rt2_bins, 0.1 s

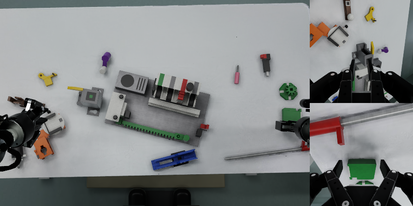R 366 -429 16, 26 -2 -97, 7 100 0, 79. L 375 339 202, 43 -19 -88, 86 -19 46, 27. Camera 186 27 1243, 21 0 -98, -1 -100 0

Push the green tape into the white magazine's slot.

0 128 128 128 128 128 128 142 128 128 128 128 128 128 173
